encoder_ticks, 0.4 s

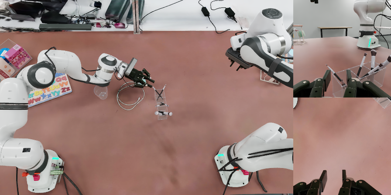R joints 37 -29 -30 -135 -16 109 -120, 418 -509 344, 0 0 -100, 68 73 -1, 35. L joints -5 67 -44 -86 -54 126 132, 444 -80 127, -44 -88 -16, -89 45 2, 36. Camera -167 -20 1220, 43 -2 -90, -3 -100 1
2468,1715,1712,506,1864,3289,677,35,1994,2807,1551,1065,1428,3484,3545,36

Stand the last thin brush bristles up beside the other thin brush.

2468,1715,1712,506,1864,3289,677,35,2067,2716,1555,1006,1441,3414,3509,35
